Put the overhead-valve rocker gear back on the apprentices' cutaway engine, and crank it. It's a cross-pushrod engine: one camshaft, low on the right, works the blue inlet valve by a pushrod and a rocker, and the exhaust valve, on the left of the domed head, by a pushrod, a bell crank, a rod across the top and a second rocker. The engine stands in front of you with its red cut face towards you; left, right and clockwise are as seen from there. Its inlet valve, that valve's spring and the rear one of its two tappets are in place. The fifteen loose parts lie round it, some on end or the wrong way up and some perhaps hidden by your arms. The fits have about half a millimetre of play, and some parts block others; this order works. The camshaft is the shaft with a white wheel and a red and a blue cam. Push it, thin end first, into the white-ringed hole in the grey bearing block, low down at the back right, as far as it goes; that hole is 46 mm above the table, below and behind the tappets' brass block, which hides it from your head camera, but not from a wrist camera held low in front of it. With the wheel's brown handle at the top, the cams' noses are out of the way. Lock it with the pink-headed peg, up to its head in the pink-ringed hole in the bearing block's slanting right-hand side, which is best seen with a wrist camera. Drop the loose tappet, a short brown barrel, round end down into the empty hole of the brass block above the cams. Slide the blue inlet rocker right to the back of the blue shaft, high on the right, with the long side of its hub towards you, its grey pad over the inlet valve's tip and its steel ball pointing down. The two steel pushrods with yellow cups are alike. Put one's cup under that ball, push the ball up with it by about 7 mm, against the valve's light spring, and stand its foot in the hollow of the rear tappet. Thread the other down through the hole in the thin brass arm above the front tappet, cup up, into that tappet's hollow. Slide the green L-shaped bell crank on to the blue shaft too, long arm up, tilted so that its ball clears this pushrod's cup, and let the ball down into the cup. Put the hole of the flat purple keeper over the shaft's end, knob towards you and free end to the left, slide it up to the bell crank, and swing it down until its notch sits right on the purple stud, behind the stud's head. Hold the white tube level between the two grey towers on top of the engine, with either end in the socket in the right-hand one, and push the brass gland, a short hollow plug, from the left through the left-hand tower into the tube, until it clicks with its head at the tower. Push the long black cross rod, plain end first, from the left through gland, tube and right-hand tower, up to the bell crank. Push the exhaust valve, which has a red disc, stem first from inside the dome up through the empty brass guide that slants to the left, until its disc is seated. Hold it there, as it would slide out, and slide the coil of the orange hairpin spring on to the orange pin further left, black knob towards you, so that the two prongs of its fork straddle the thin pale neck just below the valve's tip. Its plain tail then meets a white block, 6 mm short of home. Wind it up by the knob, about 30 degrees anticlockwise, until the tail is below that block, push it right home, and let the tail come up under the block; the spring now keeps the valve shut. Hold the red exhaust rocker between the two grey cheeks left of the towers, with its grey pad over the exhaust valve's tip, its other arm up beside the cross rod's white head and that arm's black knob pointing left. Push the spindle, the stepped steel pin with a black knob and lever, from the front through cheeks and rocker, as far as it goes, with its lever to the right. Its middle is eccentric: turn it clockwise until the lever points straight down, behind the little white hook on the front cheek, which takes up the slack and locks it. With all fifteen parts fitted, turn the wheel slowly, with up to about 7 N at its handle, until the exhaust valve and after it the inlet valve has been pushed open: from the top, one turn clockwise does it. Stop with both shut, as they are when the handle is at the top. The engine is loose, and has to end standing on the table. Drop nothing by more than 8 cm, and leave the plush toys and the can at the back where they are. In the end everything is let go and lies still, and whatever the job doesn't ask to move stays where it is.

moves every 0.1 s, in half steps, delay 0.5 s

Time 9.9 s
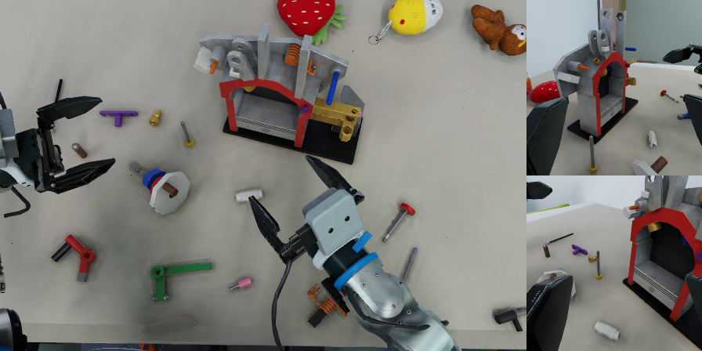C568 R503628303442515580580494560082e557639235 L453623316594488532532499405082e421633257

R444554501475488481500
R450544502479488483500e462498550
R452546500479488481500
R452544500481488483500
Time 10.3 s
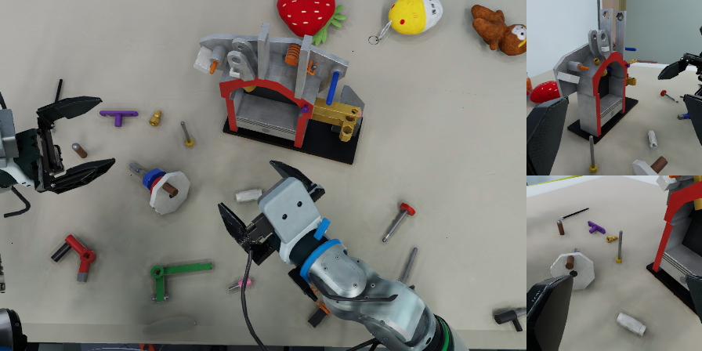C568 R493636304438530573575495566082e553640247 L453623316594488532532499405082e421633257

R450540502481488485500
R470526501487494489500
R474520501490494491500
R474516501492494492500
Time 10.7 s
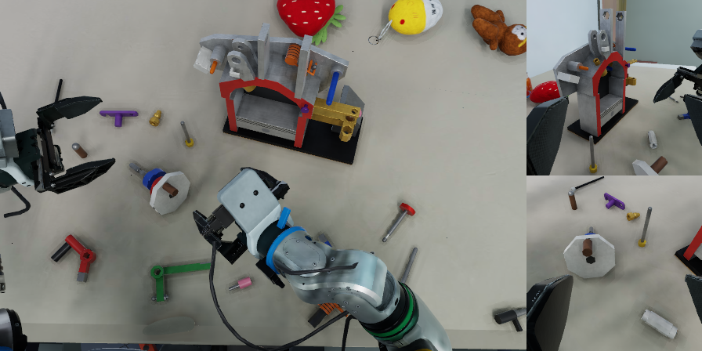C568 R484645304438547563570496572082e544641257 L453623316594488532532499405082e421633257

R472514503494494492500
R476510503494494494500
R480506503496494496500
R480504503496496496500
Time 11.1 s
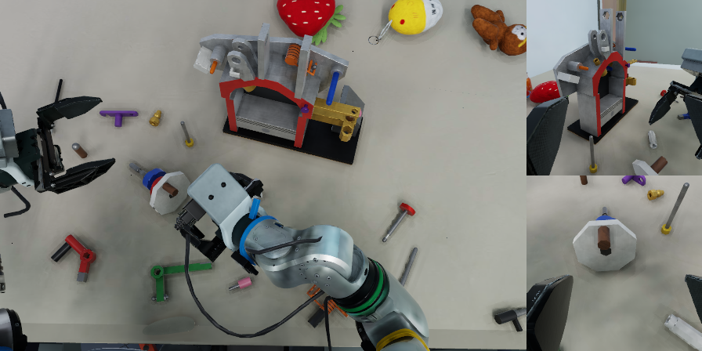C568 R478651304439558554566499575082e538640262 L453623316594488532532499405082e421633257

R480504501498496496500
R480502503498496496500e493486518
R482502505498496496500e497484518
R484496501
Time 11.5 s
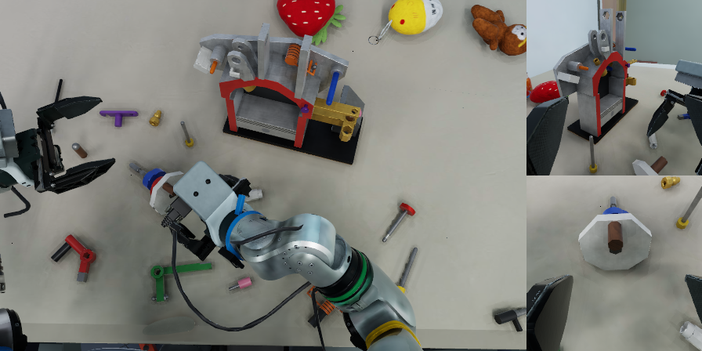C568 R474654305441563550564500577082e535639265 L453623316594488532532499405082e421633257

R492496502
R492490500
R492488502
R492488502
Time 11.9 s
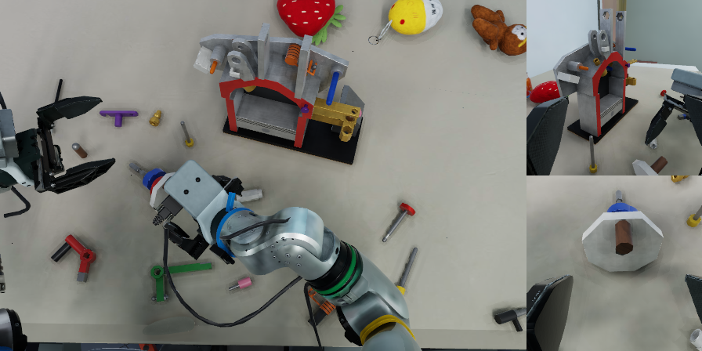C568 R472656304441566547563500578082e533638266 L453623316594488532532499405082e421633257

R492488502
R494490502
R498494502
hold
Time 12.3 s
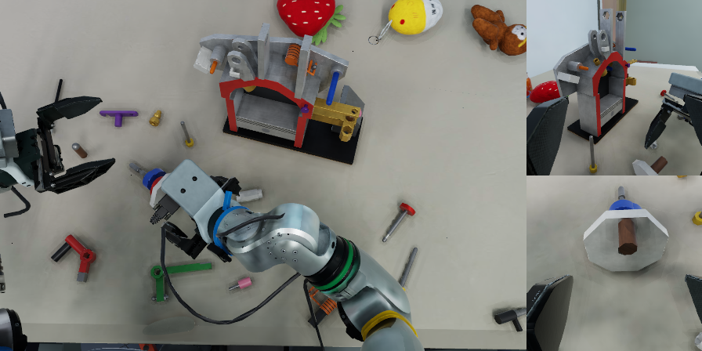C568 R472657304442567546562501578082e533637268 L453623316594488532532499405082e421633257

hold
hold
R487510511
R475518519502498502500
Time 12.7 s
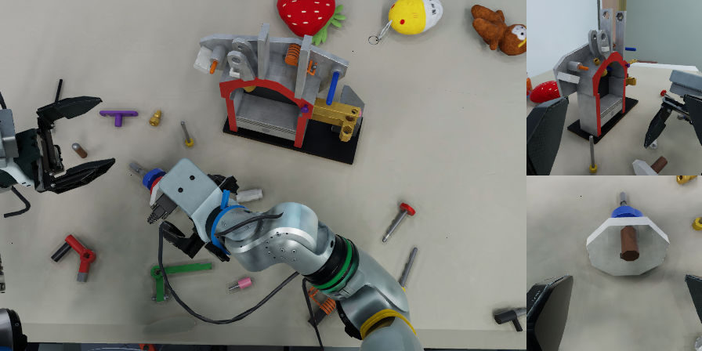C568 R471656304441566546562500578082e533637268 L453623316594488532532499405082e421633257

R473522523
R479522519
R481518515
R485516515
R489512511
R491510510
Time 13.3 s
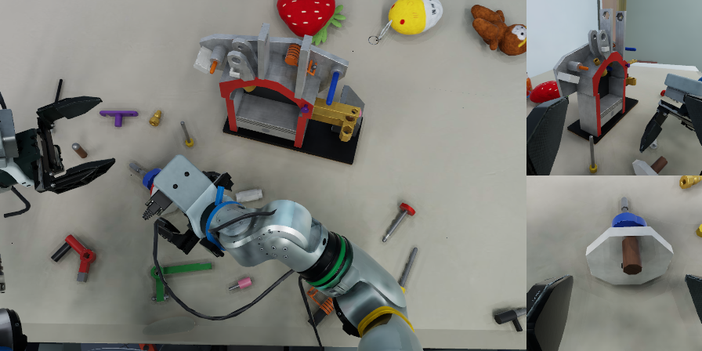C568 R468658307440566546561501579082e532636269 L453623316594488532532499405082e421633257

R490510508
R491510510
R490510508
R492506506502500502460
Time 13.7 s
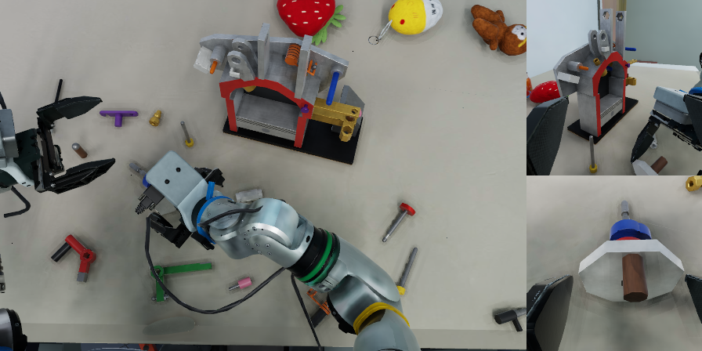C568 R465660309440566546562501579082e530636270 L453623316594488532532499405082e421633257

R496502502502500502460
R498500502502500502460
R498500502500500500460
R500500502500500500460
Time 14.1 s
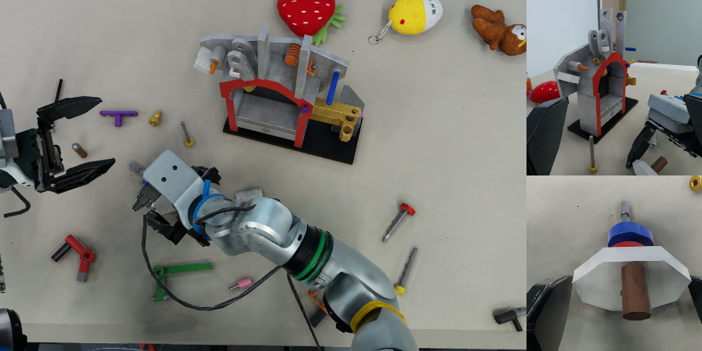C568 R464662310440566546562501579082e529636270 L453623316594488532532499405082e421633257

R500500500500500500460
hold
hold
hold
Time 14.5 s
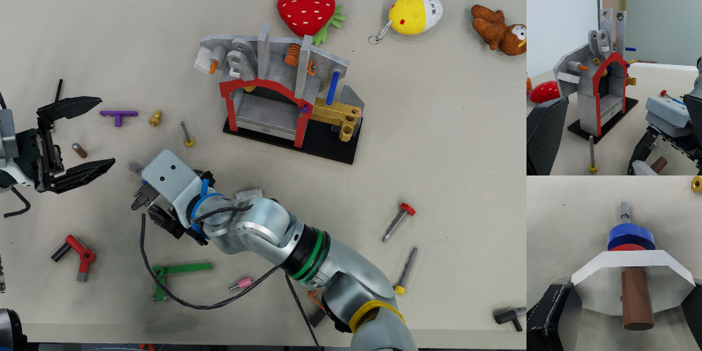C568 R463663311440565546562501579066e528636270 L453623316594488532532499405082e421633257

hold
R508474496
R516450493500502500490
R539446486502510502490
R559456481506518504490
R561468479506520504490
R565472481508522504490
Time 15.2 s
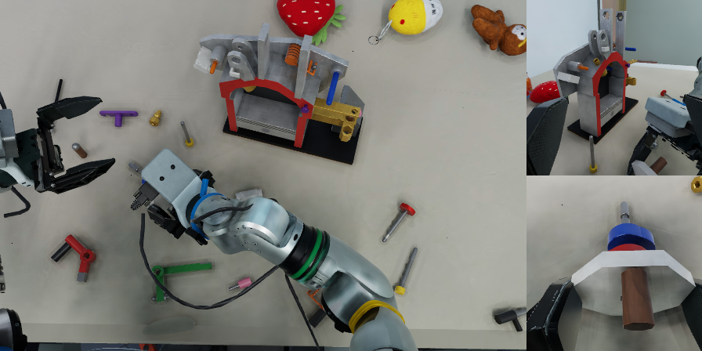C568 R463662311440565546561500579066e529636270 L453623316594488532532499405082e421633257

R567474481508524504490
R577476478508526504490
R549480486506516502490
R547482484506514502490
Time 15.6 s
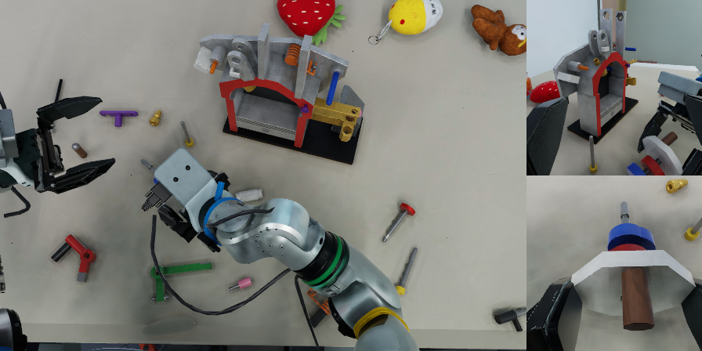C568 R472655308445564553569499573066e532638266 L453623316594488532532499405082e421633257

R559486481506520502490e543502470
R575486474506526502490e554502457
R545484482504516504490
R543486484504518506490
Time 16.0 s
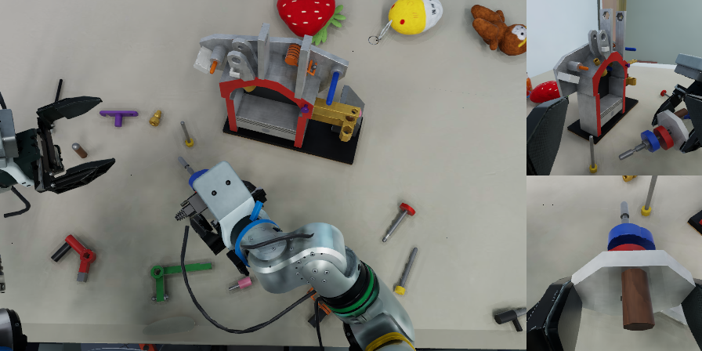C568 R483652305451561562578498563066e537642260 L453623316594488532532499405082e421633257

R561492487506526504490
R563496487506528504490
R564494497510532503490
R570498502510538503490
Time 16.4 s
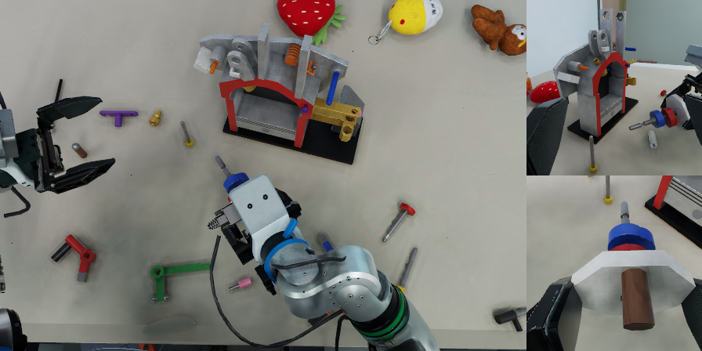C568 R494650302460559571585496552066e544643254 L453623316594488532532499405082e421633257

R570506506512542501490
R563510513512542501490
R553518521514544501490
R543526526512542503490
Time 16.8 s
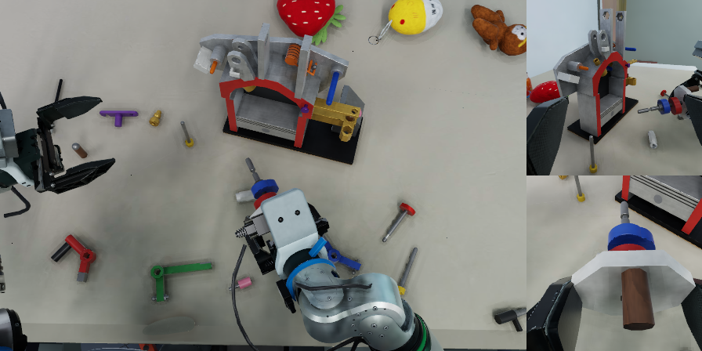C568 R504649300469556577592497539066e547644246 L453623316594488532532499405082e421633257

R537532528512544501490
R533534528510540501490
R519524517506526502490
R515522515504520500490
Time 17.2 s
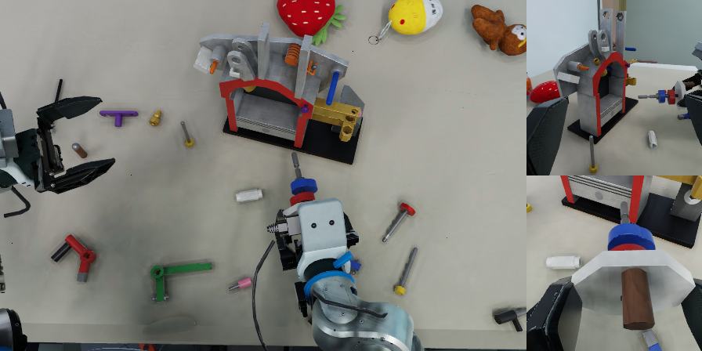C568 R517651301492550587599497511066e547646235 L453623316594488532532499405082e421633257

R513520515504518502490
R513520515504520502490
R509514516502512500490
R503508514
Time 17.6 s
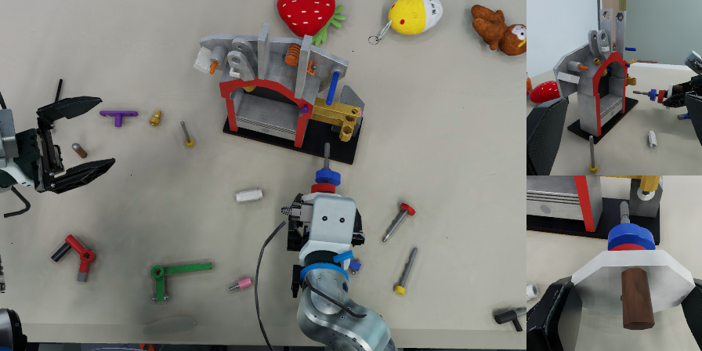C568 R524656307513544589599498486066e542648232 L453623316594488532532499405082e421633257

R503506514500502500490
R503504514
R501504514500502500490
R499506512
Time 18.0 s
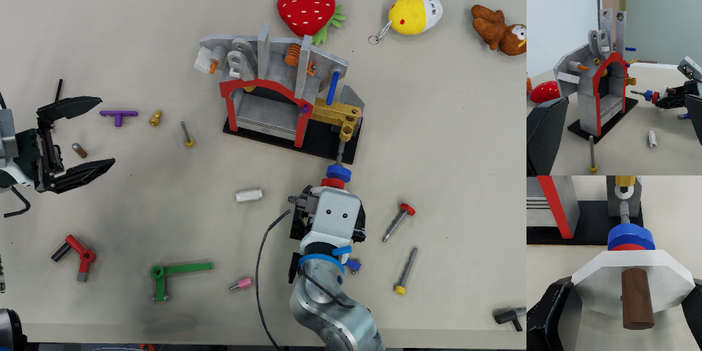C568 R526658310522542588597500476066e540648232 L453623316594488532532499405082e421633257

R496506506
R496504502
R494502498
R494502498
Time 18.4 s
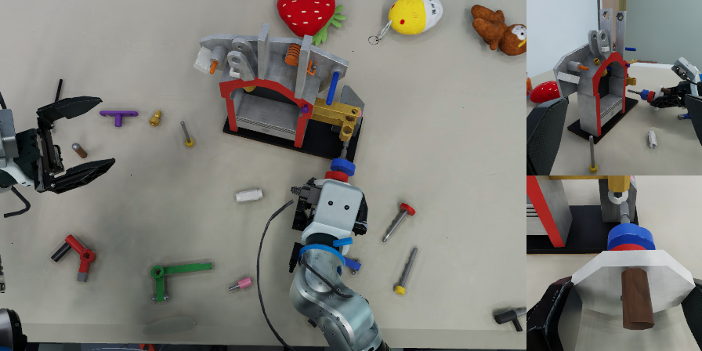C568 R528658313525541588596499474066e539649234 L453623316594488532532499405082e421633257

R492502498
R492502498
R494502498
R496502498
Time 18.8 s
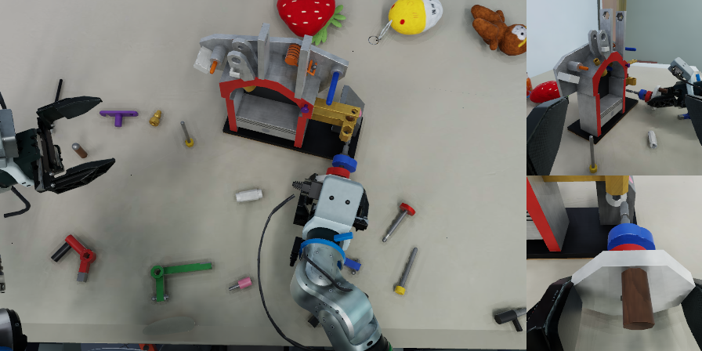C568 R528659313525541587596499473066e539649236 L453623316594488532532499405082e421633257

hold
hold
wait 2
R498496506
R495494512
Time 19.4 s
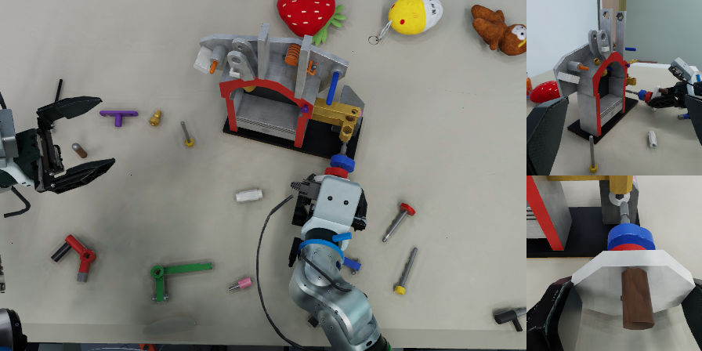C568 R528659313524541588596499474066e539649236 L453623316594488532532499405082e421633257

R497494512
R500498506
hold
R504500506
R504498510
R505498512
R505498512
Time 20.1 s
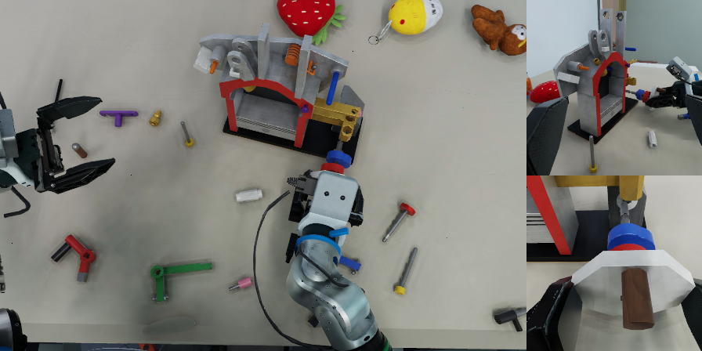C568 R526659315523542588597499475066e538649237 L453623316594488532532499405082e421633257

R505500514
R505500516
R505500514
R502500508
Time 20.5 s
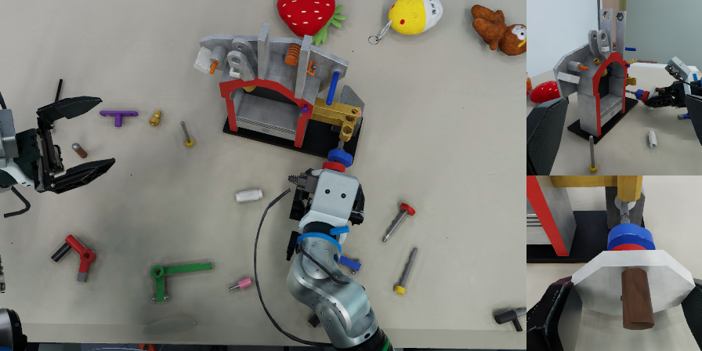C568 R527658316524542588597499474066e538649238 L453623316594488532532499405082e421633257

R502498504
hold
hold
R502498510
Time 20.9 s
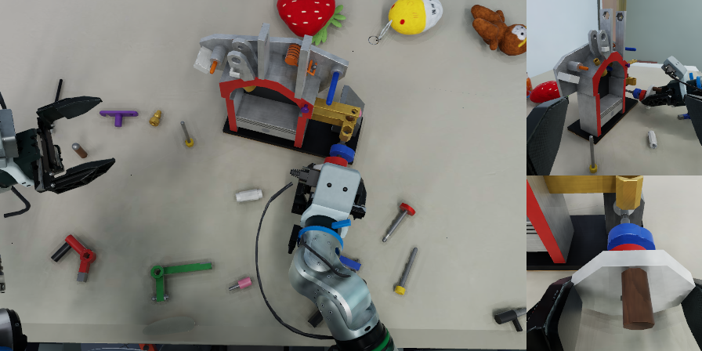C568 R528658318525541588596499474066e538649240 L453623316594488532532499405082e421633257

R505500518
R507500524
R507500524
R507500524
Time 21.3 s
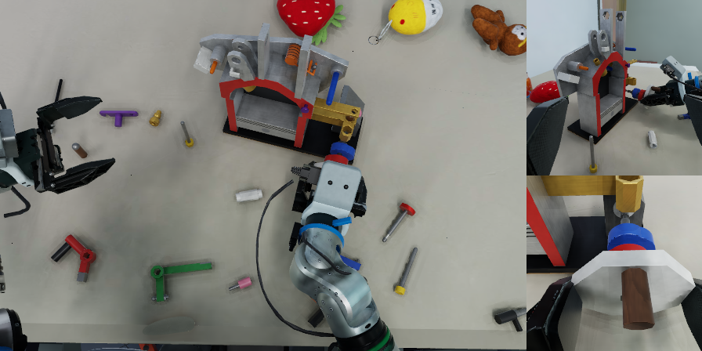C568 R528658318524542588596499474066e538649241 L453623316594488532532499405082e421633257

R505500520
R505500518
R505500516
R505500516
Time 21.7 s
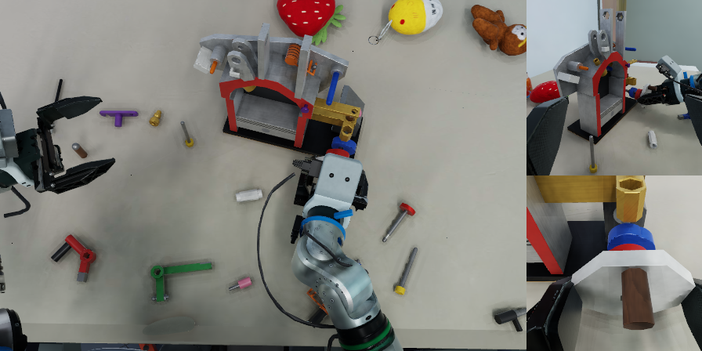C568 R529658322525542588596498474066e538648243 L453623316594488532532499405082e421633257

R503502516
R503502512
R500500506
hold
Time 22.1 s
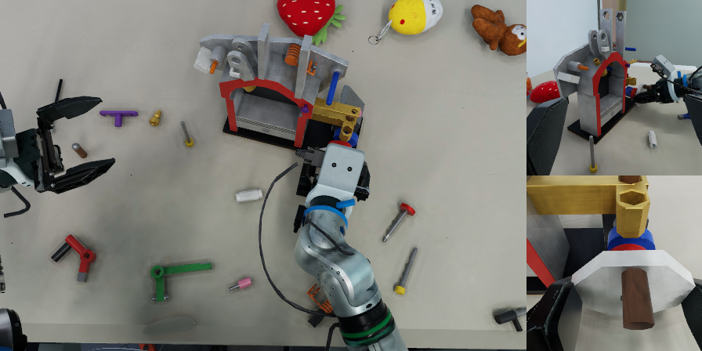C568 R530658325525542588596499474066e538648245 L453623316594488532532499405082e421633257

hold
hold
R500500500
R500500500500500500514
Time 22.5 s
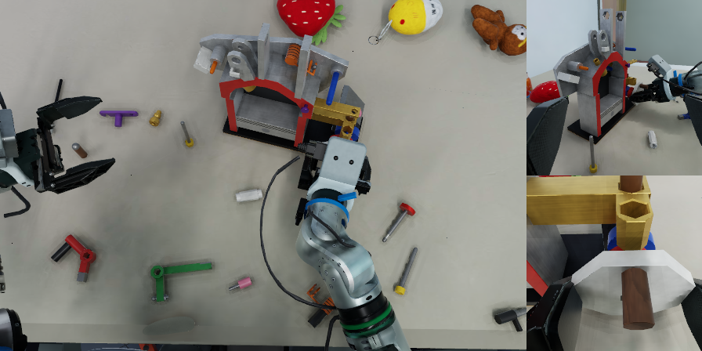C568 R530658327525541588596499473066e538647247 L453623316594488532532499405082e421633257

R500500500500500500508
R500500500500500500505
hold
hold
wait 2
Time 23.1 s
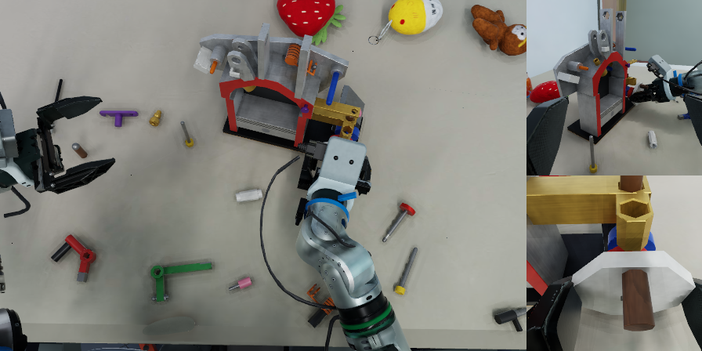C568 R530659327524542588596499473074e538647247 L453623316594488532532499405082e421633257

R497494488
R495490480
R493488476
R493492484
R495494486
R495496484
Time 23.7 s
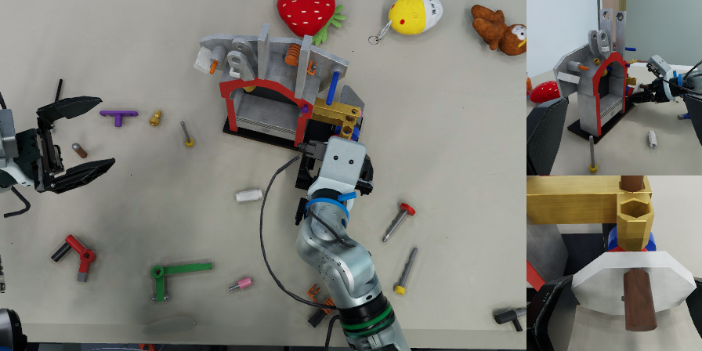C568 R530658326524542588596499474073e538647247 L453623316594488532532499405082e421633257

R495496482
R493494482
R493494482
R495498488
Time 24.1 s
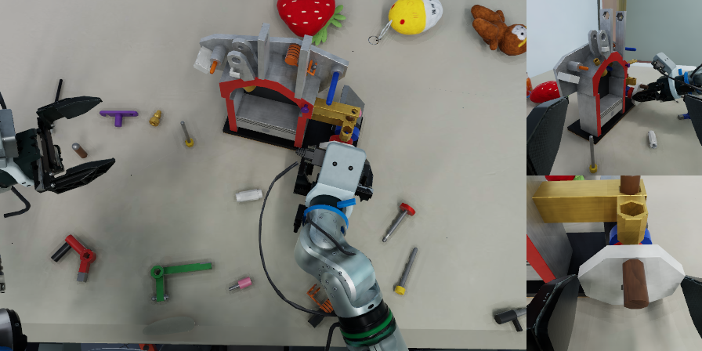C568 R529656324524541588596499474073e538648245 L453623316594488532532499405082e421633257

R498500494
R498502496
R498502496
R498502496
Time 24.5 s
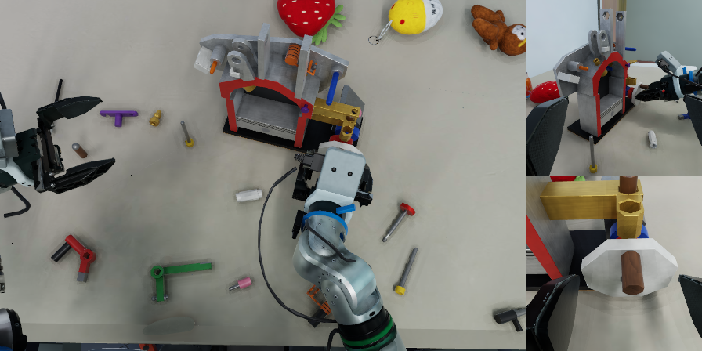C568 R529655321524541588596499474073e538648244 L453623316594488532532499405082e421633257

R498504496
hold
hold
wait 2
R494500492500484498496
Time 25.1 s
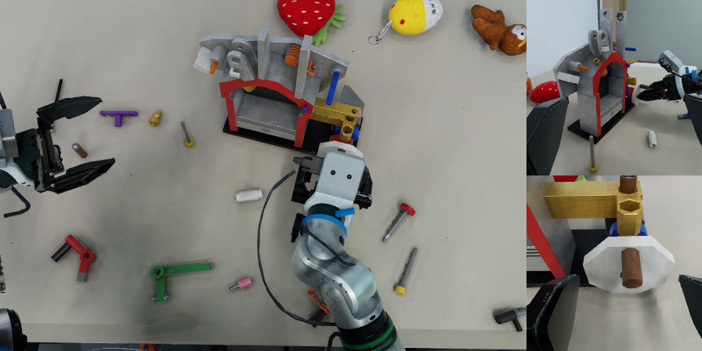C568 R528655320524541588597499474073e539648243 L453623316594488532532499405082e421633257

R487502483498468498495
R479502477498456496495
R475500475498452498500
R477498477498452496500
R479500477498454496500
R479500477498454498500
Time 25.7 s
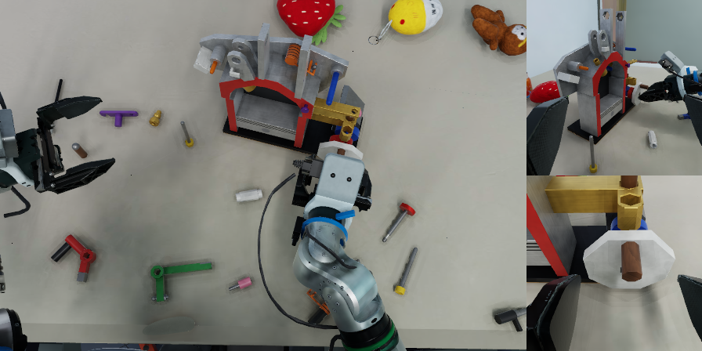C568 R528656319521542589598498478070e540648242 L453623316594488532532499405082e421633257

R481500475498454498500
R483496477498456498494
R483496477498456498494
R485498477498456498494
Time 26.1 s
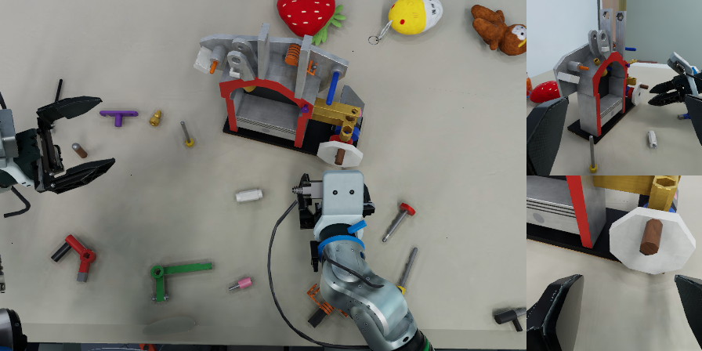C568 R524657314493544590599495510067e551643237 L453623316594488532532499405082e421633257

R487500477498456496500
R491500478498456494500
R491500478498456494500
R491502478498456494500
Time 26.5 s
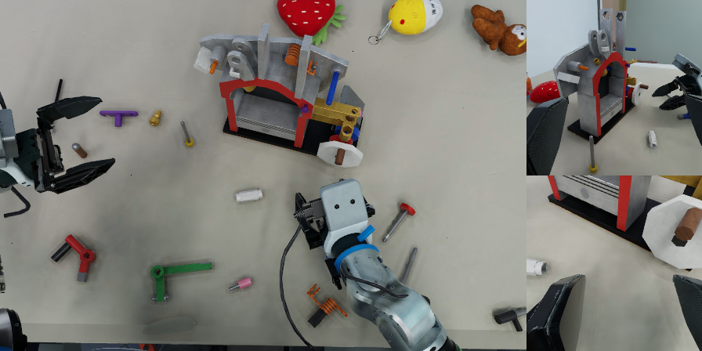C568 R520657310472546584594494535063e558638234 L453623316594488532532499405082e421633257

R491502478500458494500
R491502478500458494494
R493502478500456494494
R493502478500456494495
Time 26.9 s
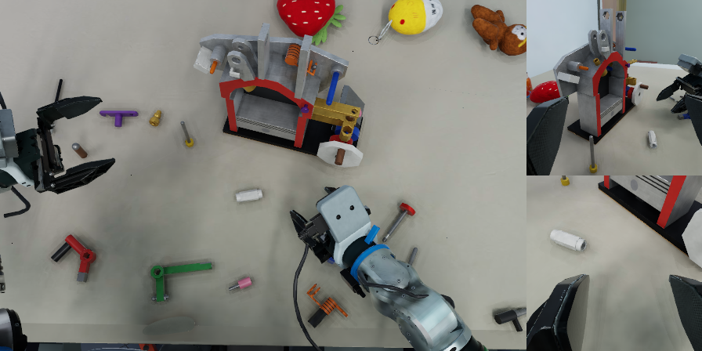C568 R516657305450549571580495560059e564631234 L453623316594488532532499405082e421633257

R495504478498456492500
R495504478498458492500
R497504478498458492500
R497506478498458492500
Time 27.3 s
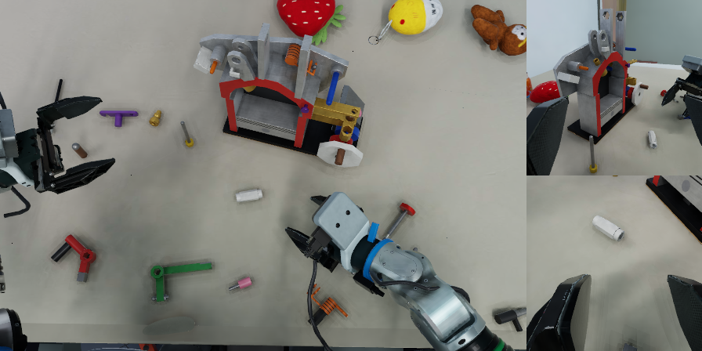C568 R513658300433550554560494580055e566627236 L453623316594488532532499405082e421633257

R497506478498458492500
R497506478498458492500
R495504478498456494500
R497504478498456494500
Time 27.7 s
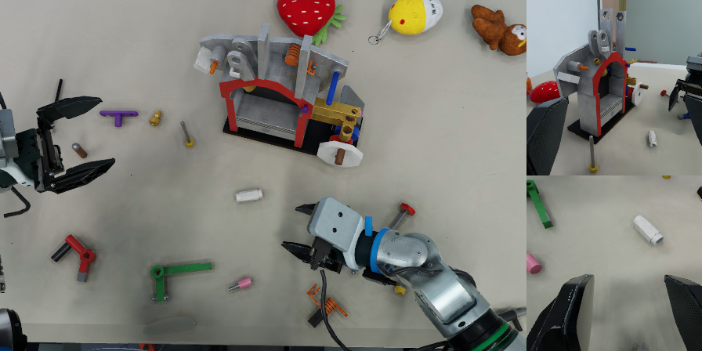C568 R509658295421552532535495594052e567625240 L453623316594488532532499405082e421633257

R497506478498458492500
R497506480498462492500
R499504486498468494500
R501502490498474496500
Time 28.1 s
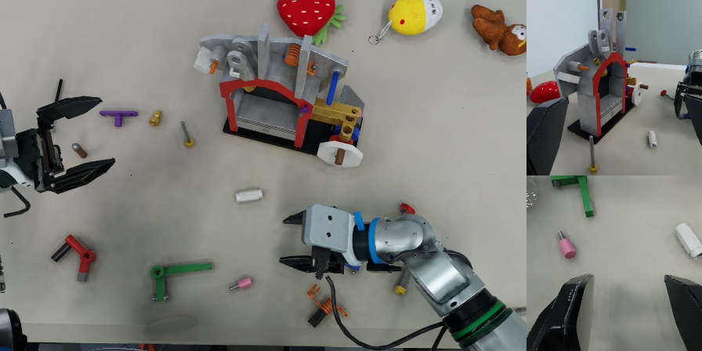C568 R506658290417555508507496600052e566625245 L453623316594488532532499405082e421633257

R504500498500486496500
R504500500500486496500
R502498498500484498500
R500498496502480498500
